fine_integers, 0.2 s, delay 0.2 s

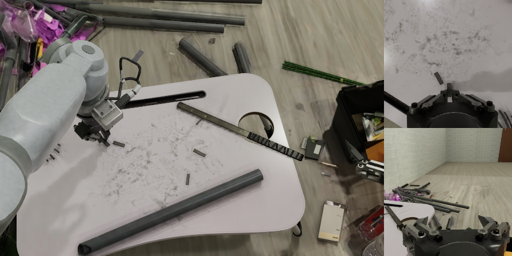R 540 -347 129, 93 24 -26, 25 -97 1, 97. L 666 178 22, 10 0 -100, -57 82 -5, 7. Camera 138 68 981, 48 -8 -87, -16 -99 0
53968,-34749,12936,-23698,-3072,-18091,9660,66638,17798,2168,-9193,29054,-405,704

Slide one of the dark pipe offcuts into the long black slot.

53968,-34748,12936,-23697,-3072,-18091,9660,71172,18354,2442,-15129,25260,-1774,0
